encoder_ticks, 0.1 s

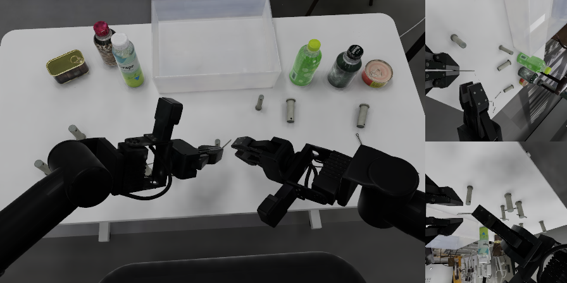R joints -34 -56 70 -107 33 -2 11, 417 -52 131, 46 73 -50, 39 34 86, 22. L joints -24 39 -48 -105 71 40 2, 410 3 115, 32 -76 -56, -61 -62 49, 2. Camera 143 11 846, 38 0 -93, 1 -100 0
1660,1415,2848,830,2429,2022,2173,22,1776,2496,1506,848,2858,2502,2065,2

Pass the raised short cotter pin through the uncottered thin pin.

1644,1429,2836,888,2315,1958,2216,22,1805,2495,1512,813,2859,2487,2148,0
